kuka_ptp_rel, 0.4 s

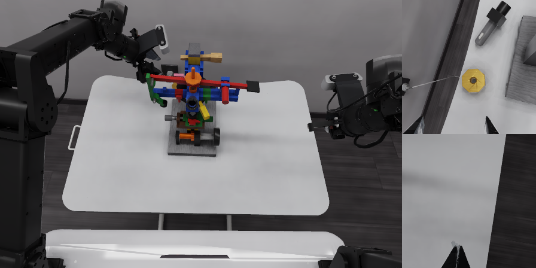R joints -2 76 56 -47 -3 -10, 305 -308 190, 38 5 -92, 14 -99 0, 0. L joints -10 138 118 -41 31 62, 546 112 122, 27 -58 -76, -96 -24 -16, 51. Camera 0 -1 700, 48 -2 -88, 1 -100 3

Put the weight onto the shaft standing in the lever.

R: GRIP(0.1)
L: PTP_REL {A1 0.88, A2 5.32, A3 -0.90, A4 3.73, A5 4.61, A6 -3.34}
L: GRIP(51.8)
